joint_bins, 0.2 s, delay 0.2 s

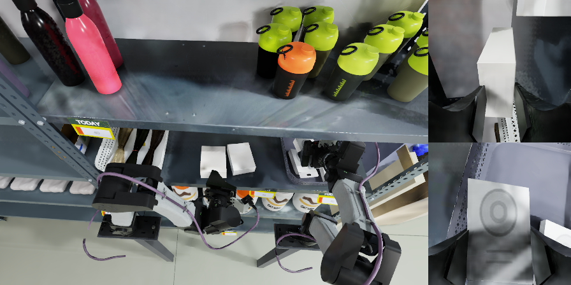R joints -19 52 24 -4 -28 -17, 284 -336 104, 86 19 -48, 22 -98 0, 67. L joints -90 104 37 33 -76 53, 170 13 102, 97 -20 -13, -14 -4 -99, 34. Camera -177 1 820, 56 3 -83, 6 -100 0

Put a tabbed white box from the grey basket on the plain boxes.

128 128 128 128 128 128 78 131 138 149 109 128 121 0
